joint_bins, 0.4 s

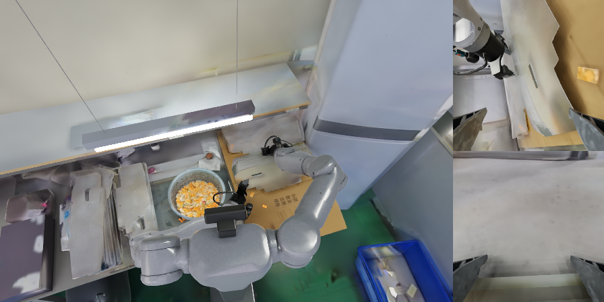R joints -6 -50 -48 -67 121 -7 -9, 610 -291 24, 74 7 -67, 9 -100 0, 82. L joints 69 -63 -11 -111 63 46 -21, 364 -110 90, 78 -49 -39, -33 21 -92, 81. Camera -184 7 1273, 54 -4 -84, -11 -99 -3

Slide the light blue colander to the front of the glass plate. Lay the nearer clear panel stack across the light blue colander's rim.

128 128 128 128 128 128 128 253 141 120 119 138 139 119 130 253
